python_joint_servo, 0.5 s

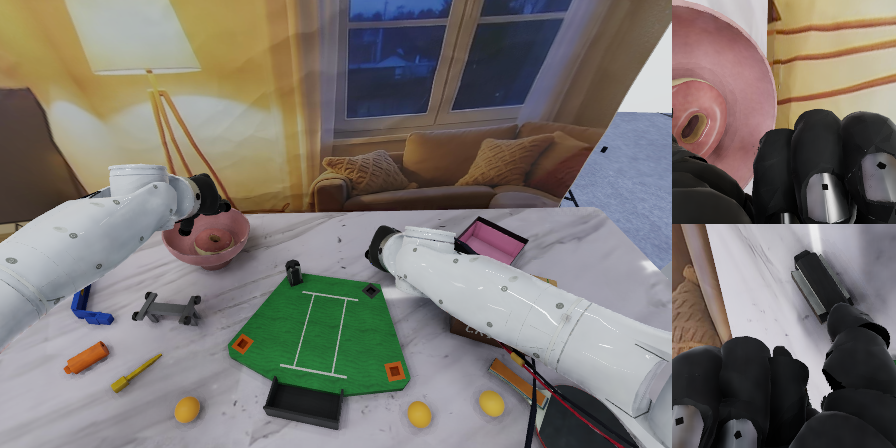R joints -39 -67 16 -62 -86 -13 26, 624 -142 73, 33 -55 -77, -88 -48 -3, 46, tips -65 -103 192, -54 -161 206, -50 -116 104, -25 -109 113, -14 -106 107. L joints 33 -60 -31 -49 107 -28 -10, 699 325 161, 32 56 -76, 87 -49 0, 85, tips -54 87 212, -40 192 217, -23 116 122, -2 110 119, 11 106 111. Camera 164 -9 619, 72 1 -69, 0 -100 -2
right.servo_j([-0.673, -1.173, 0.282, -1.085, -1.502, -0.229, 0.455])
right.gripper.move(0.046)
right.move_thumb(-0.065, -0.103, 0.192)
right.move_index(-0.054, -0.161, 0.206)
right.move_middle(-0.050, -0.116, 0.104)
right.move_ring(-0.025, -0.109, 0.113)
right.move_little(-0.014, -0.106, 0.107)
left.servo_j([0.574, -1.049, -0.546, -0.863, 1.867, -0.495, -0.174])
left.gripper.move(0.085)
left.move_thumb(-0.054, 0.087, 0.212)
left.move_index(-0.040, 0.192, 0.217)
left.move_middle(-0.023, 0.116, 0.122)
left.move_ring(-0.002, 0.110, 0.119)
left.move_little(0.011, 0.106, 0.111)

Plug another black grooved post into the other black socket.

right.servo_j([-0.666, -1.178, 0.235, -1.036, -1.558, -0.236, 0.416])
right.gripper.move(0.049)
right.move_thumb(-0.064, -0.104, 0.192)
right.move_index(-0.053, -0.161, 0.206)
left.gripper.move(0.087)
left.move_thumb(-0.053, 0.087, 0.212)
left.move_index(-0.040, 0.192, 0.218)
